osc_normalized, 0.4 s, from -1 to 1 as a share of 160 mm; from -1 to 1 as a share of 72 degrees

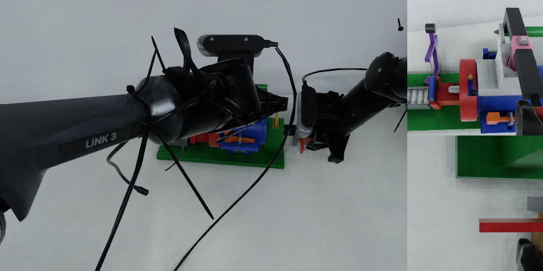R 457 -175 34, 29 30 -91, 96 -15 25, 15. L 414 -19 179, 74 -11 -66, -15 -99 -1, 14. Camera -12 20 547, 69 4 -72, 0 -100 -5

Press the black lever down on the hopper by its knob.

[0.000, 0.000, 0.000, 0.000, 0.000, 0.000, 0.82, -0.028, 0.006, -0.072, 0.003, 0.022, -0.004, 0.83]
